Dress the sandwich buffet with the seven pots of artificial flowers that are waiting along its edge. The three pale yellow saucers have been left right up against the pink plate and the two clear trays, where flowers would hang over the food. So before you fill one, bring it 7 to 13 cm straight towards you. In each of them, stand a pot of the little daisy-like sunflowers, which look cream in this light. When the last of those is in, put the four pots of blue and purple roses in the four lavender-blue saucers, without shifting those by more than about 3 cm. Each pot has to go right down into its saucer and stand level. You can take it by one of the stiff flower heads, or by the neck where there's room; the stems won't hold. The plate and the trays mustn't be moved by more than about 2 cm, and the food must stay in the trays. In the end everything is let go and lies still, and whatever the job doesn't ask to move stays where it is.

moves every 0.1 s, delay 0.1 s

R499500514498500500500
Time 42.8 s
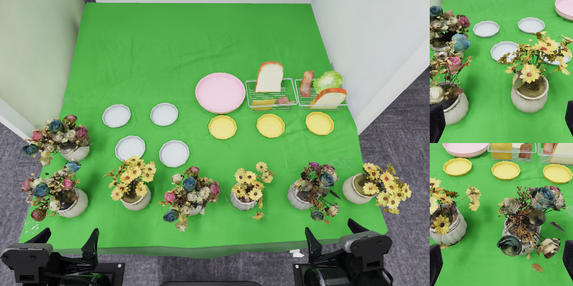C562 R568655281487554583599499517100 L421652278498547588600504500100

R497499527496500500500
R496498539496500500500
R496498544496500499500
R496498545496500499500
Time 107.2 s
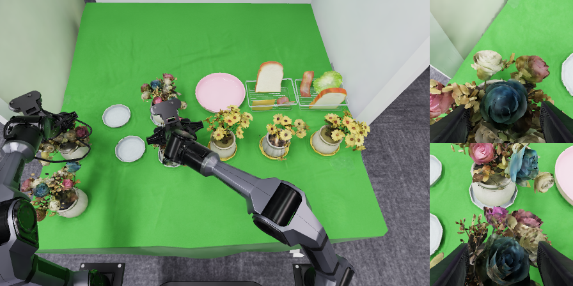C562 R470672359479571567595498532055 L377673358465579550582500557056

R508474472 L496502505
R505484479 L498497503
R505488482499500500505 L498496503
R506490485498501499505 L498496502
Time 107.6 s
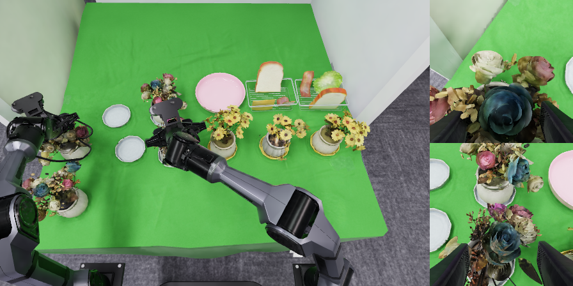C562 R471662352478570568594498533057 L376675359465579550582501557056

R506490485 L498496502
R504491487 L498496502
R502491491499500500525 L499496502
R500492494499499500525 L499497502
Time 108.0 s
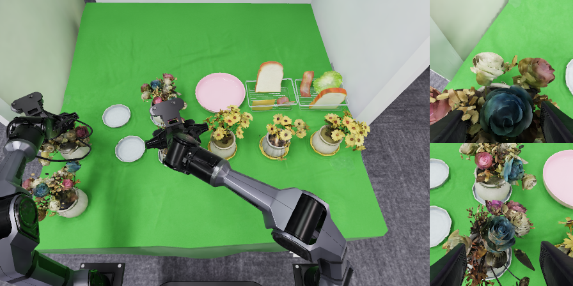C562 R473658349480571568595497531066 L376675359464579550582501557056

R500493495499499500513
R499492496
R499491496
R498491496
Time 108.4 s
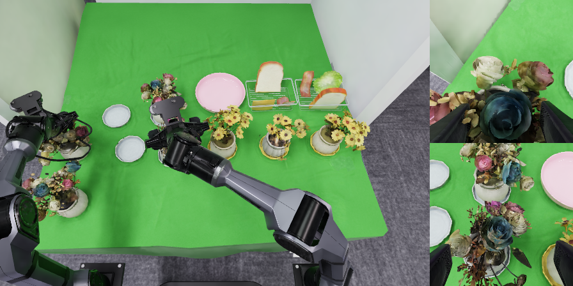C562 R474656348480571568595497531084 L376674360464578551582501557056

R498493496
R498496496
R498499496
R498500496
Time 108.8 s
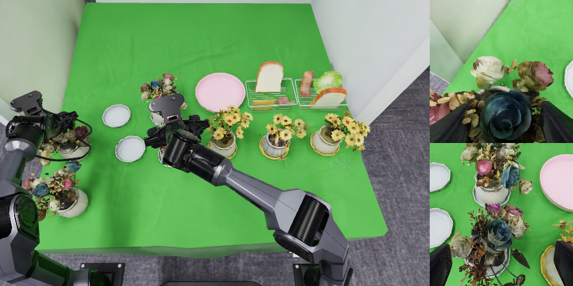C562 R474653348480571568595497531084 L376674360464578551582501557056

R497500497
R498500497
R499500498
hold
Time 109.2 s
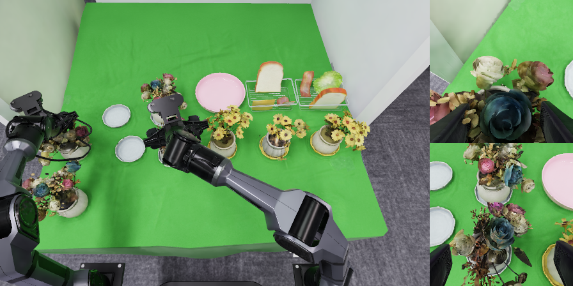C562 R473653347479571567595498532084 L376674360464578551582501557056

hold
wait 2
L500500499500500500460
L500500499500500500460
L500501499500500500460
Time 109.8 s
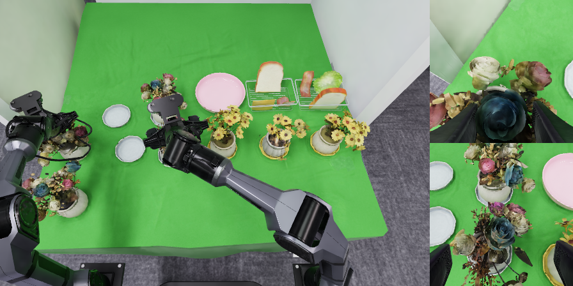C562 R473653347479571567595498532084 L376674360464578551582500557043

L501501499500500500460
L500501499500500500460
L500501499500500500460
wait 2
L500495500
L500489501
L500478501
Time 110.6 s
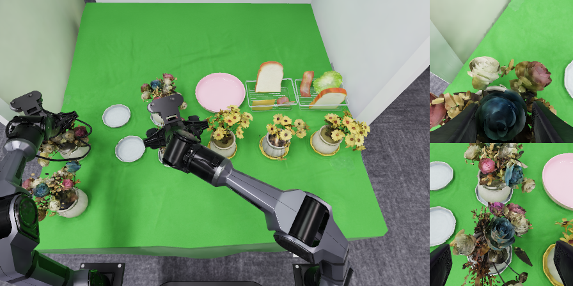C562 R473653347479571567595498532084 L376674360464578551582501557042

L500466501
L500468503
L500473504504501501490
L500481505504501501490
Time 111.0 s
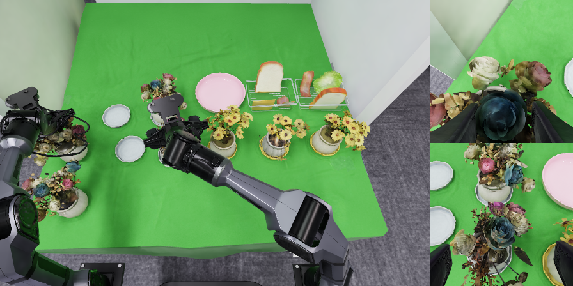C562 R473653347479571567595498532084 L376670359464580548581501558042

L500485504504500501490
L500485504504500501490
L500485505504501501490
L500486505503501501490
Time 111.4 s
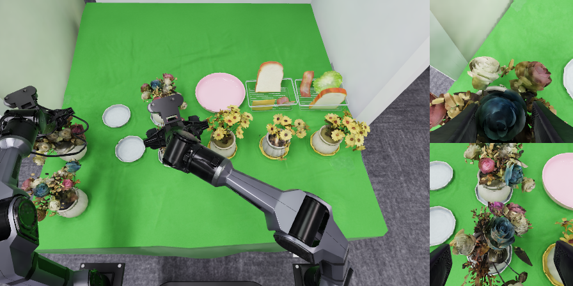C562 R473653347479571567595498532084 L376669359464580548581501558042

L500490504
L501495501
hold
hold
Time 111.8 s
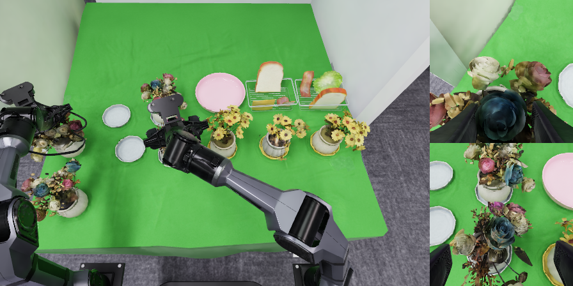C562 R473653347479571567595498532084 L375666360464578551581500558042

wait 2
L508497509500502500490
L515493519500504500490
L523494528500506501490
L528500534500508501490
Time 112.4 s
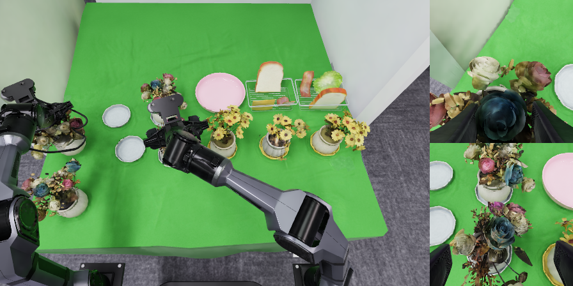C562 R473653347479571567595498532084 L377663363464578552583500556042

L530505534499509500490
L528507534499509500490
L528505533499510500490
L528503534499510501490
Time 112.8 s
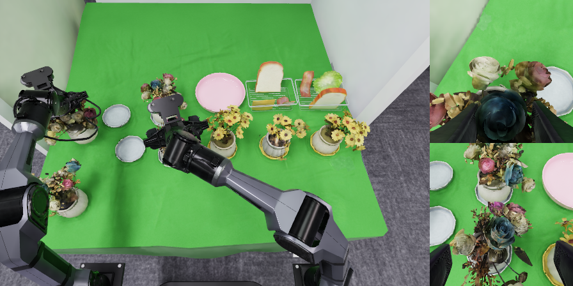C562 R473653347479571567595498532084 L386664374469578555588501548042

L529501534499510501490
L529501533499510501490
L529500532499510501490
L529500532499509500490
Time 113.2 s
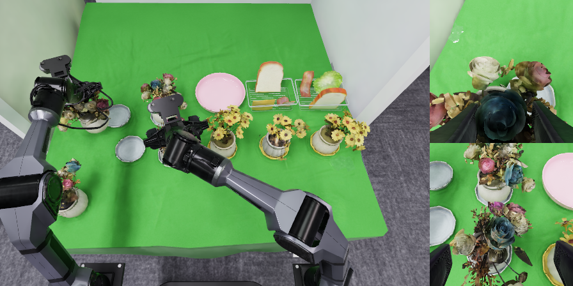C562 R473653347479571567595498532084 L395663385475578558592502538042

L527500529499507500490
L525500526499506500490
L520503520499505500490
L517506517499504500490
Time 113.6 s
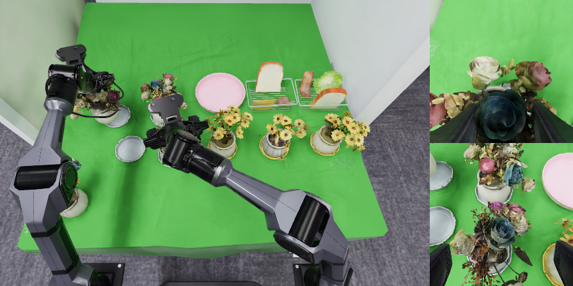C562 R473653347479571567595498532084 L403663394479578559595502531042

L512510512
L508514508
L505515504
L503515503
